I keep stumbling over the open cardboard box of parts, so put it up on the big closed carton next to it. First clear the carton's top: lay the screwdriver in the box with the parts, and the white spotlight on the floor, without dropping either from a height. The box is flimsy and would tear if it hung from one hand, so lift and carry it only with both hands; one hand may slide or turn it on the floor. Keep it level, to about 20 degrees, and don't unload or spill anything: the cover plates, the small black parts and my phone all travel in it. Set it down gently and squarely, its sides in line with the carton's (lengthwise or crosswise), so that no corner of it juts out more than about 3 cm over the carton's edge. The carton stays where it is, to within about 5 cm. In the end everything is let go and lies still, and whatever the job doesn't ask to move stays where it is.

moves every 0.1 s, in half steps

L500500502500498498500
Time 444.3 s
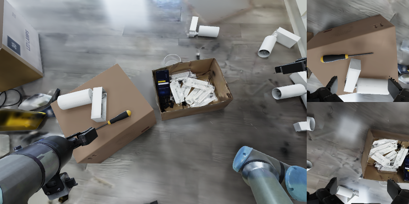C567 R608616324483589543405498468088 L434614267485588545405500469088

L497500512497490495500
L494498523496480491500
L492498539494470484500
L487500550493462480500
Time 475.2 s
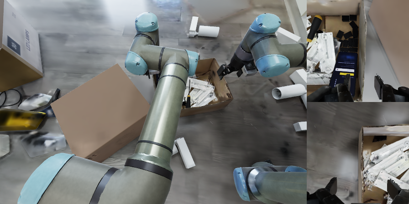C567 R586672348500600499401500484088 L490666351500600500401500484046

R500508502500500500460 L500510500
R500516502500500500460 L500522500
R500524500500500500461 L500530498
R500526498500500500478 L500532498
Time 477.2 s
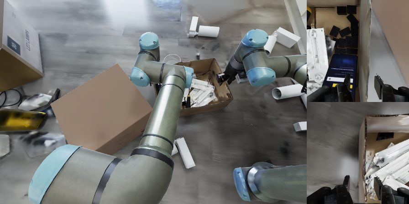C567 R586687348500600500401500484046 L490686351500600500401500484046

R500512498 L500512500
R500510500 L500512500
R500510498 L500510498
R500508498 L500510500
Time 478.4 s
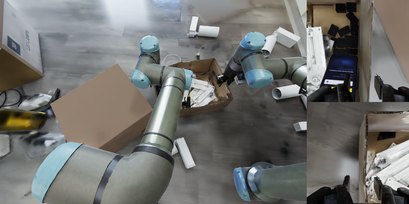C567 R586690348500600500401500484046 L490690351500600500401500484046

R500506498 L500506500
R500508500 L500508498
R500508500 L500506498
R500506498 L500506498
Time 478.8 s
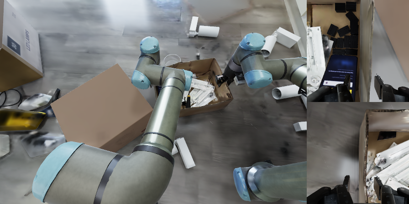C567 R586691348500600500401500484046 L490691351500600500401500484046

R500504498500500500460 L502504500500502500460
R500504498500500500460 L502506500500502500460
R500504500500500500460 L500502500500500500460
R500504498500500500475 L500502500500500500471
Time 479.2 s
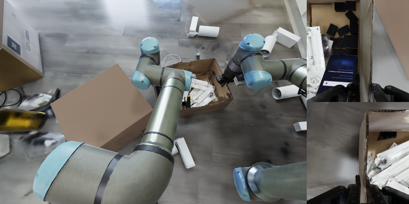C567 R586692348500600500401500484007 L490692351500600500401500485009

R500502500500500500491 L500500498500500500487
R500502500500500500495 L500500500500500500495
R500502500500500500495 L500500500500500500495
R500502500500500500495 L500500500500500500495
R500486500 L500484498
R500470500 L500470500
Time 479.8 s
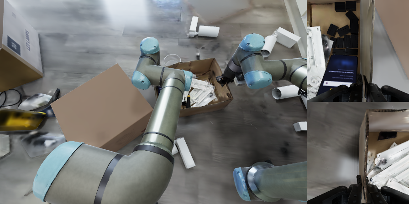C567 R586691348500600500401500484005 L491691351500600499401500485005

R500438500 L500436500
R501416502 L499414504
R501390502 L500388502
R500380502 L500376502
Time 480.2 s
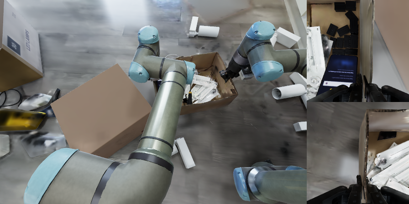C567 R586676348500600499401500484005 L491676351500600499401500485005

R500370502 L500366502
R500370502 L500366502
R500370502 L500366502
R500368502 L500366502
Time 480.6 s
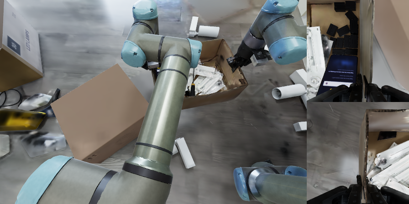C567 R586652348500600499401500484005 L491653351500600499401500485005

R498370501 L498366501
R496368501 L496366499
R488372499 L487368495502498500495
R480374497 L480376491
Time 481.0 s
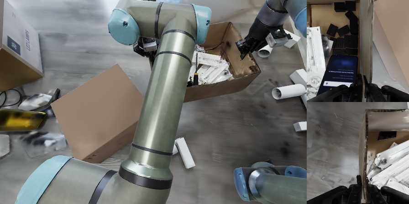C567 R585629348500600500401500484005 L489629350500600500401500484005

R466394496500496500495 L467394484500496500495
R458408494 L460408480500494500495
R460442494500494500495 L460440478
R466458496 L467458484
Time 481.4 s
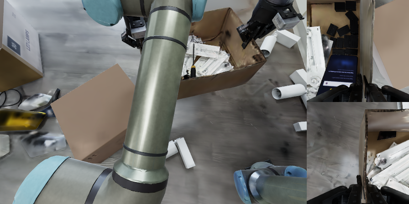C567 R579614347500600500402500481005 L483615347500600499402500482005

R480484497 L482482489
R490490500 L491486496
L500492498
L500494498
L500494498
L500494498
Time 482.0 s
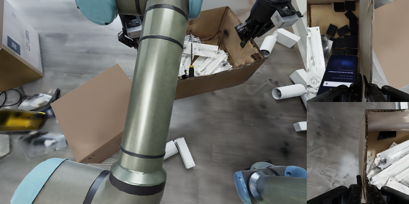C567 R577613346500600500402500481005 L481613346500600499402500481005

L500496500
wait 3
R490500498500498500495 L489500493500498500495
R479502495 L480502489500496500495
R470504495500496500495 L471504485
R472506495 L473506485500496500495
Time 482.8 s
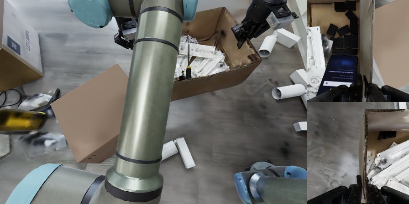C567 R574613346500600500402500480005 L477613344500600500402500480005

R472506495500496500495 L473506483
R472506495 L471506483500496500495
R470506495500496500495 L471506485
R470506495 L471506485500496500495
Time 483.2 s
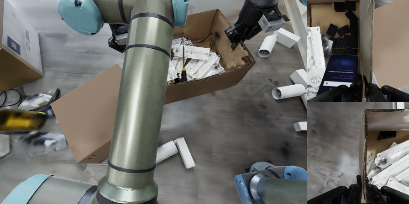C567 R568614345500600500403500478005 L472614341500600500402500478005

R470506495500496500495 L471506485
R470506497 L471506483500496500495
R472504497500496500495 L473506483500496500495
R472504495 L473506483
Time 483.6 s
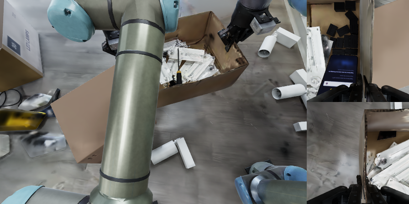C567 R563615344500600500403500476005 L467615338500600500403500476005

R472506495500496500495 L473506485500496500495
R470506495500496500495 L471506485
R470506495 L471506485498496500495
R470504495500496500495 L471506485
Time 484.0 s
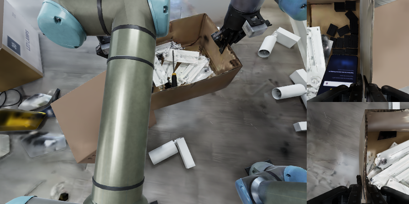C567 R558616343500600500404500474005 L462615336500600500404500474005

R472504495 L473506483498496500495
R470504497500496500495 L471508483500496500495
R470504495500496500495 L471506483
R470506497 L471508485500496500495
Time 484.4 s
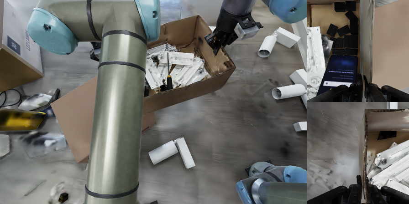C567 R553616342500600500404500471005 L457616333500600500404500472005

R472506495500496500495 L473506483
R470506495 L471506483500496500495
R470504495500496500495 L471506483
R470504495 L471506485500496500495
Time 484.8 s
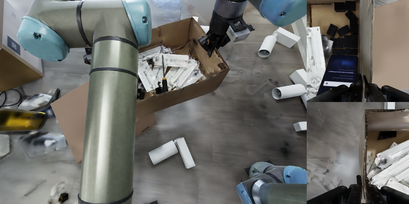C567 R547617341500600500405500469005 L452617330500600500405500470005

R472506497500496500495 L473506485
R470506495 L471506483500494500495
R470506497500496500495 L471506483
R470504495 L471506483
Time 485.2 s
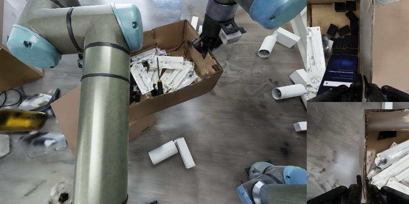C567 R542618341500600500405500468005 L447618327500600500406500467005

R470504495498496500495 L473506485498496500495
R470504495500496500495 L471508485
R470506495 L471508483
R470506495500496500495 L473508483500498500495
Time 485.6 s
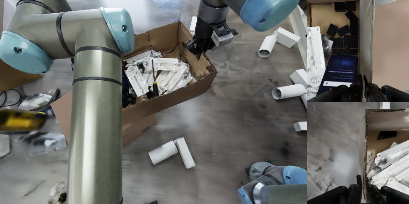C567 R536619340500600500406500465005 L442619324500600500406500465005

R470508495 L473506483500496500495
R470506495500496500495 L471506485
R469506492500496500495 L471506485500496500495
R470504495 L471506483
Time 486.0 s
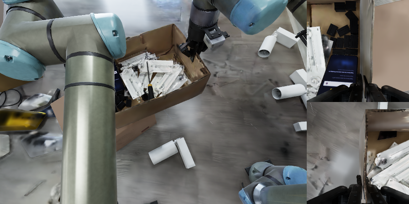C567 R531620339500600500407500463005 L437619321500600500407500463005

R470504495498496500495 L471506483500496500495
R470506495 L473506483
R470506495498496500495 L471506483500496500495
R470506495 L471506483500496500495
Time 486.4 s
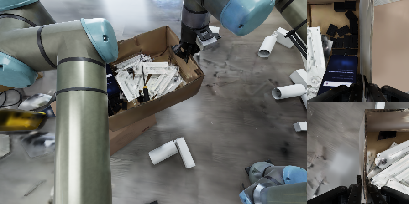C567 R526620338500600500408500461005 L432620318500600500408500462005

R470506495500496500495 L471508483
R471506493 L473508485498496500495
R470506495500496500495 L471506483
R470504495 L471506483500496500495
